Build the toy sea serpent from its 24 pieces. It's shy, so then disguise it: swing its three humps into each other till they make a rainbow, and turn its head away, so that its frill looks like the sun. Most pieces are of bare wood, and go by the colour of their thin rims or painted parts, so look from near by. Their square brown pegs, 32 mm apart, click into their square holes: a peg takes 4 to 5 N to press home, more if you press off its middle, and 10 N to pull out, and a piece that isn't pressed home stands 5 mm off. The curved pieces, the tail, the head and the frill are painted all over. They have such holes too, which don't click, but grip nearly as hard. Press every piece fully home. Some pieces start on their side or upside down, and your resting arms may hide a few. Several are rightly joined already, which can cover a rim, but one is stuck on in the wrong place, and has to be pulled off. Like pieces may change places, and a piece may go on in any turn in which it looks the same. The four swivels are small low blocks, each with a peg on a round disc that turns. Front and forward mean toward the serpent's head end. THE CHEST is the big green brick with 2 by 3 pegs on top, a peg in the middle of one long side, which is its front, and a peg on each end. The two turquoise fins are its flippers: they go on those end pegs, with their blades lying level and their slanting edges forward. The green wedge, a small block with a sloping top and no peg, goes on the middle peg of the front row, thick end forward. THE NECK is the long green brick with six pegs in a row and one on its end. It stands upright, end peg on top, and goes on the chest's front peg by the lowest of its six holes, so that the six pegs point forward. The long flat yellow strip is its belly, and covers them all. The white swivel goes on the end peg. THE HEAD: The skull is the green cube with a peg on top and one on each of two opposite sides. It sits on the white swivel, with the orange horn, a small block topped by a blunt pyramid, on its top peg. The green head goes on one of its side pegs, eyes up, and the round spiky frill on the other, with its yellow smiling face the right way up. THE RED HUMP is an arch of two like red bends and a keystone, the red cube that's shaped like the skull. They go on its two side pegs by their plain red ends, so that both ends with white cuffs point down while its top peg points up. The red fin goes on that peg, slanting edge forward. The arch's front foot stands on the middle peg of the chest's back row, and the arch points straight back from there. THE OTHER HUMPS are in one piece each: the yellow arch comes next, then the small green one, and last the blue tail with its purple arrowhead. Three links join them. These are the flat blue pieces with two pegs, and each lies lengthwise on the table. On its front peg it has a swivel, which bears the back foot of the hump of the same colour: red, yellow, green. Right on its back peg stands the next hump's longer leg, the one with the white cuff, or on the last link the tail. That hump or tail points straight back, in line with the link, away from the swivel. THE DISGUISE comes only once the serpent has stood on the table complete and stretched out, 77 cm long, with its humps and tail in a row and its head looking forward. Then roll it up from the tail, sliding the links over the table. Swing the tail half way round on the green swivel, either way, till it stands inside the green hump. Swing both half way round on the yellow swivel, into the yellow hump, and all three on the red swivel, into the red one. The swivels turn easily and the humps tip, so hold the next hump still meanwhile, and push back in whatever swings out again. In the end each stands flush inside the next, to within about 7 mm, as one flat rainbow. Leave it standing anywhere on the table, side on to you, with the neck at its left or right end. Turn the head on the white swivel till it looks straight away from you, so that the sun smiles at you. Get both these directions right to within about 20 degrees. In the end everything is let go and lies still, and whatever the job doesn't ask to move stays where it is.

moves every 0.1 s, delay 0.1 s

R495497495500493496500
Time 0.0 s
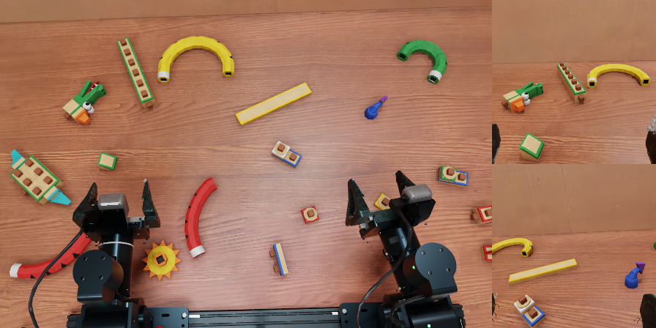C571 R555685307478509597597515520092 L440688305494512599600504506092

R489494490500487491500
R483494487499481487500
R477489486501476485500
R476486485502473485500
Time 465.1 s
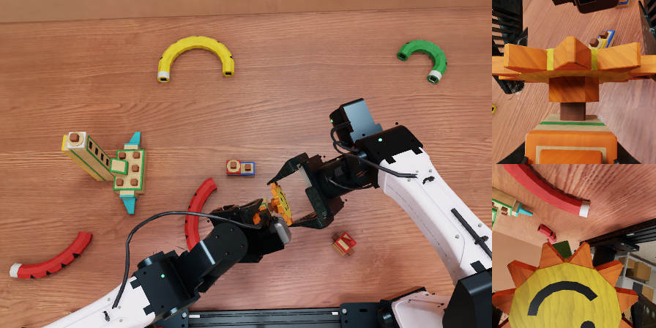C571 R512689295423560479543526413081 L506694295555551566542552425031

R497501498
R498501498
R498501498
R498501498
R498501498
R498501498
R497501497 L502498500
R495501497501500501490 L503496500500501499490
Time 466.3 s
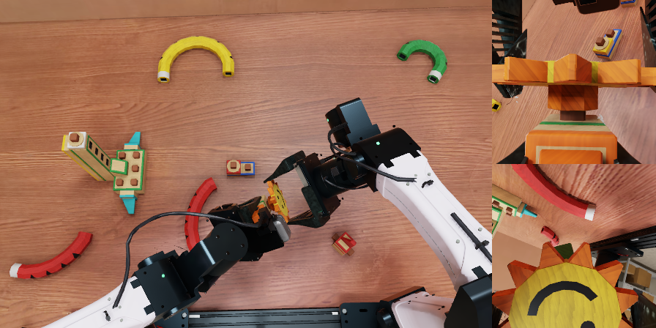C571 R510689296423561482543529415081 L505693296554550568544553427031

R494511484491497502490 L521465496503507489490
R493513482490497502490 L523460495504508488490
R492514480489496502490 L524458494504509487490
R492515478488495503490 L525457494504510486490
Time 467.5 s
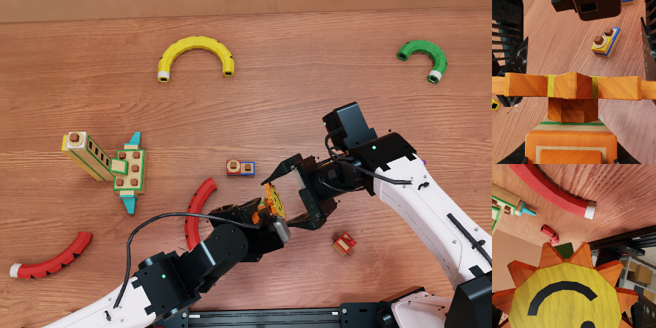C571 R509691295422560481542529414081 L505694295553551568543552427031

R493508482490494500490 L527450497505510487490
R492506484490493502490 L526449498506511486490
R491506485491494503490 L526449498506510485490
R491506485492495505490 L526450498506508485490
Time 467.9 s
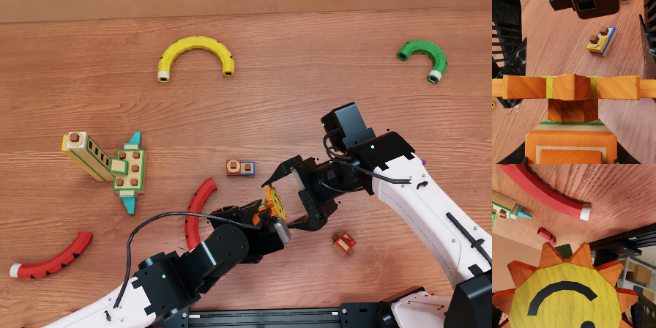C571 R510691295423561480543526414081 L505695295554552566543551425031

R493504487495496504490 L521458499506507488490
R495503488495497504490 L518465499505506490490
R497501490496498504490 L515470500504505492490
R497500491497498503490 L513474500504504493490
R498500493498498503490 L512477500504504494490
R499499494498499503490 L510479500503503495490
R499499494498499503490 L509482501503503496490
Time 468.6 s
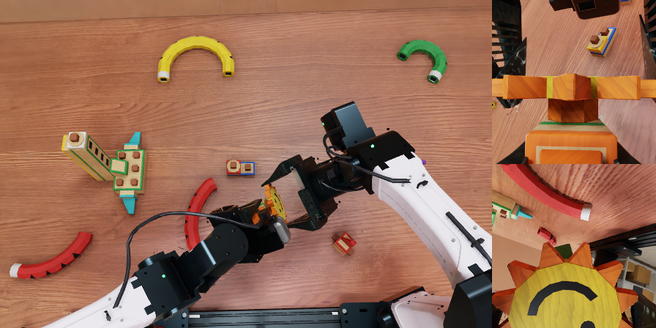C571 R510691295423561480543526414081 L505694295554552566543551425031

R499498495499499503490 L507485501503503496490
R500497496499499503490 L506487501502502497490
R500497497499500503490 L504491501502502498490
R500498497499500503490 L505491500
R500498497499500503490 L505491500502502499490
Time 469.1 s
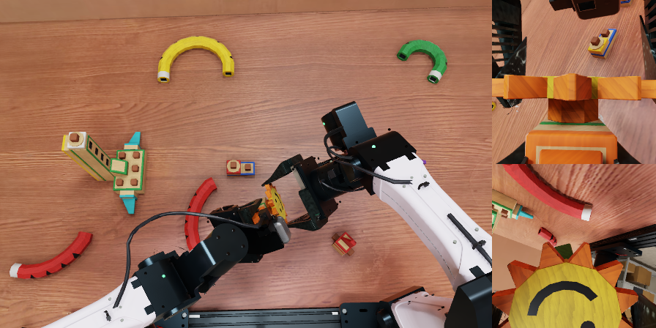C571 R510691295423561481543527414081 L505694295554551567543551426031

R500499497499499503490 L505491500
R499499497498499503490 L504492501
R499499497498499503490 L504492501
R499499497499499503490 L504492501
R499499497499499503490 L504492501
R499499497498499503490 L504492501
R499499497498499503490 L504492500
R499499497499499503490 L504492500
R499499497499499503490 L504492501
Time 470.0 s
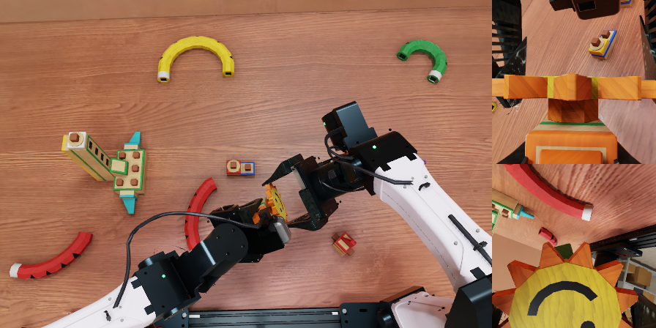C571 R510690295423561481543527414081 L505694295554551567543552426031

R499499497498499503490 L504492501
R499499497498499503490 L504492501
R499499497498499503490 L504492501
R500499498499500501490 L502496500500501499490
R500500500500500500490 L500501500500500500490
R500500500500500500514
R500500499500500500512
R500500499500500500511
hold
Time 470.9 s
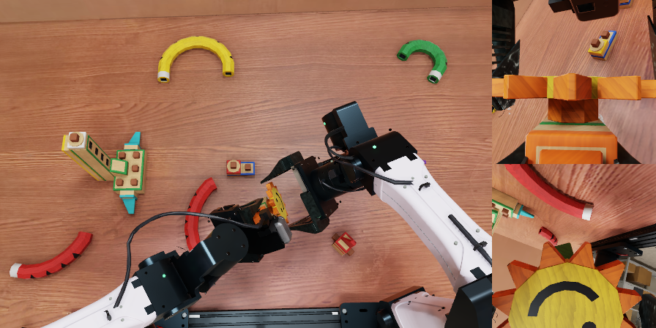C571 R510690295423561481543527414091 L506694295555551566542552426031

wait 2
R511491505
R521481510501500500500
R522477516504500501500
R515477519514497501500
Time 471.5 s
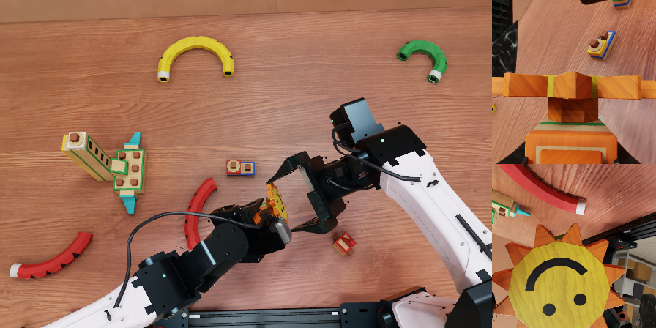C571 R513686295424561480542524413092 L506694295555551566542551425031

R510480516519494500500
R498495509520493498500
R490509504521492496500
R486514501518493494500 L492488497498496498490
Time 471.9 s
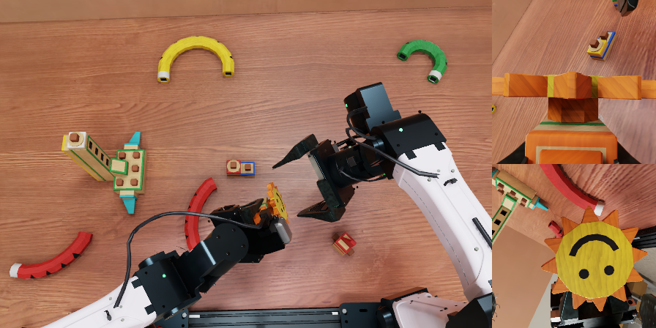C571 R513679300422562490546546424092 L506694295555551566542551425031

R488519496512495493500 L484475494497493496490
R490518500510498493500 L480460494497490492490
R495516500507500493500 L488457498500490489490
R494515501507500493500 L482464499498488490490
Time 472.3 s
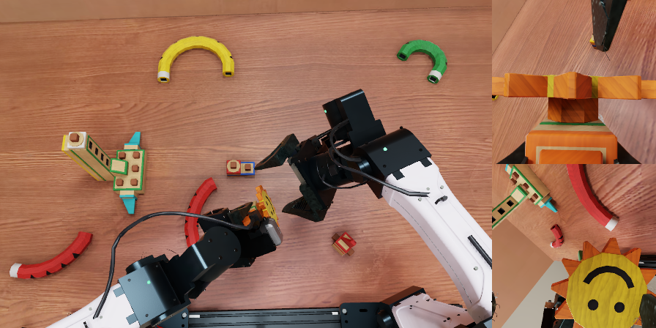C571 R507680300424565495553556436092 L500687292552552568548548426031

R491516502510499494500 L471473498494486494490
R489516503512498494500 L466473498493485494490
R489516502512499493500 L465467503494483491490
R489516504514499493500 L462469506493482491490
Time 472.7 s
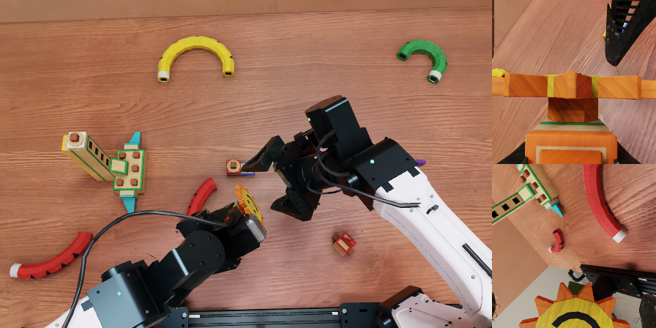C571 R501681300425566501556565448092 L491680290545557569557541429031

R490516504513499493500 L464474507493483492490
R491518505513499493500 L465476507493484492490
R489520506515499493500 L465479508492485492490
R490520506514499492500 L468481507493487493490
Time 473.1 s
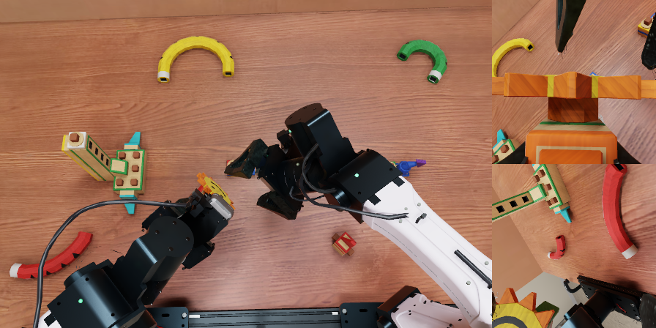C571 R494681301425565509558572463092 L477674294532561573573533440031

R490524507514498491500 L470483508492489493490
R489526509515498491500 L469485509491489494490
R490530509514498490500 L473486509491491495490
R491532509513499489500 L475488509491493495490
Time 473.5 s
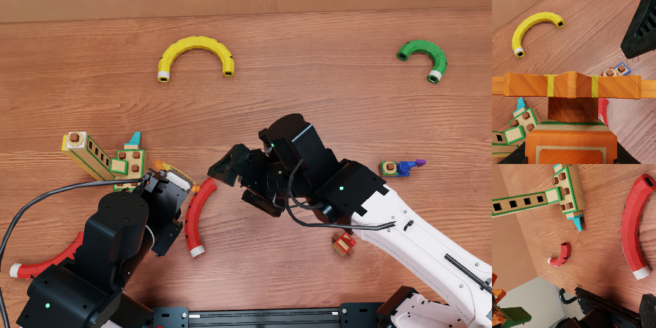C571 R488681302424564516560577477092 L465669297522564573584525453031

R490530510515499489500 L473488510491493495490
R490527509515498490500 L473487510493493495490
R491528509515498490500 L474486512493494495490
R490529510516498490500 L473487513492493495490
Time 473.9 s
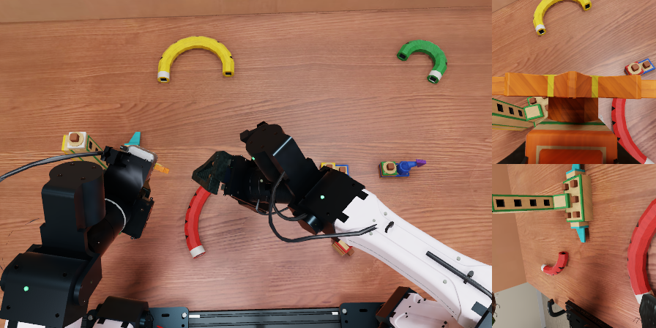C571 R482682303425562522562578493092 L453665301513571569592517464031

R491528510516498490500 L473488514493493495490
R491529509516498490500 L473490516493493495490
R491528510516499490500 L471492518493492495490
R490528509516499489500 L471491519494491495490
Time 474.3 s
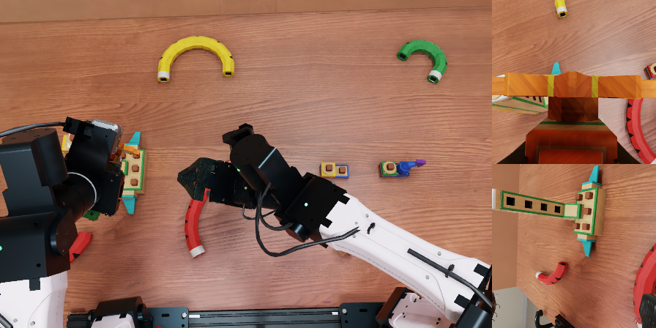C571 R475683305424557530563577512092 L440663308507578562597510477031

R491529509516499489500 L471493522493491495490
R491528510516499490500 L471496524493490495490
R492527510516499490500 L470498526493490495490
R497528509512500490500 L478499518495492496490
